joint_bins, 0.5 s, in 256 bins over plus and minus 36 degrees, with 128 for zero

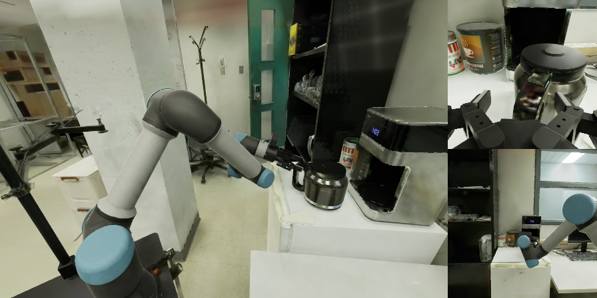R joints -172 -50 99 -198 -139 25, 720 44 137, 65 -68 -34, -72 -70 1, 85. Camera 132 -419 527, 41 82 -39, 88 -47 -8

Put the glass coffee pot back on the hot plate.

131 131 115 169 100 166 254
